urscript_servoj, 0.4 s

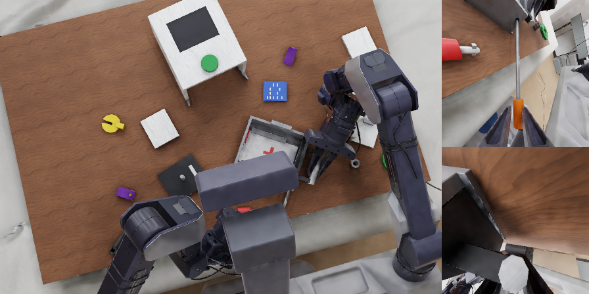R joints 4 131 -74 56 38 14, 206 -210 66, -64 60 -48, -56 -79 -25, 15. L joints -66 130 -31 -53 -10 -29, 63 -51 65, -21 -69 -69, -41 -58 70, 14. Camera 136 39 1342, 15 -4 -99, -28 -96 0
servoj([0.0731, 2.2840, -1.2981, 0.9792, 0.6691, 0.2398]) # right
rq_move(215) # right
servoj([-1.1453, 2.2715, -0.5370, -0.9326, -0.1796, -0.5075]) # left
rq_move(218) # left

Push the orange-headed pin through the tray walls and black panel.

servoj([0.0746, 2.2839, -1.2981, 0.9756, 0.6722, 0.2399]) # right
rq_move(255) # right
servoj([-1.1402, 2.2687, -0.5423, -0.9516, -0.1666, -0.5096]) # left
rq_move(255) # left
